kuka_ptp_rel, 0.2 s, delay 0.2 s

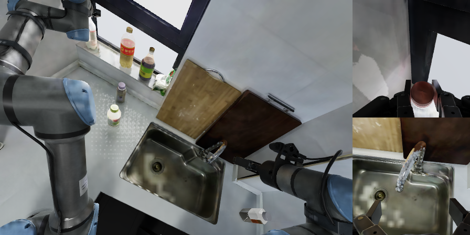R joints -73 -55 -112 -77 83 15, 377 -338 258, 45 0 -89, -1 -100 0, 88. L joints -64 -133 -53 -34 88 1, 915 559 197, 71 31 -64, 39 -92 0, 29. Camera 141 74 695, 58 -19 -79, 20 -91 37

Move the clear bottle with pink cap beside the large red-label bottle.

L: PTP_REL {A1 -0.25, A2 0.94, A3 0.01, A4 -1.20, A5 -1.11, A6 0.92}
L: GRIP(0.3)
